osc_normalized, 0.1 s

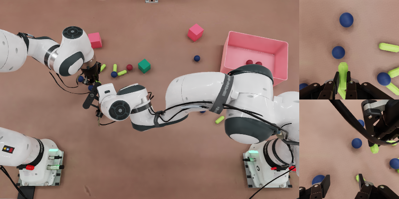R 248 246 86, 41 38 -83, 86 -46 22, 58. L 355 290 92, -5 2 -100, 91 -41 -5, 17. Camera -107 9 1032, 36 1 -93, 1 -100 0

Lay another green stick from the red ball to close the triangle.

[-0.026, 0.013, -0.001, 0.033, 0.017, -0.038, -0.31, 0.061, -0.042, -0.010, 0.000, 0.000, 0.000, 1.00]
